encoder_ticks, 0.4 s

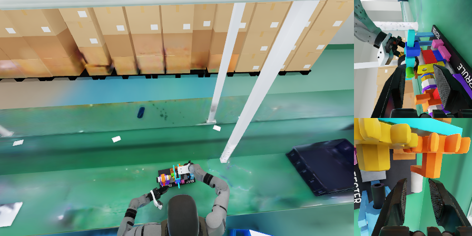R joints -75 -42 73 11 12 32 35, 380 -55 92, 44 32 -84, 86 10 50, 28. L joints -11 53 -17 5 61 -52 17, 238 78 109, 41 -89 -18, -7 16 -98, 36. Camera -47 25 1129, 66 -4 -75, -7 -100 -1
1192,1568,2875,2169,2186,2416,2445,28,1922,2655,1855,2104,2741,1452,2245,36

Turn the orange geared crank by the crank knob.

1196,1571,2881,2179,2180,2408,2443,18,1922,2655,1855,2104,2741,1452,2245,36
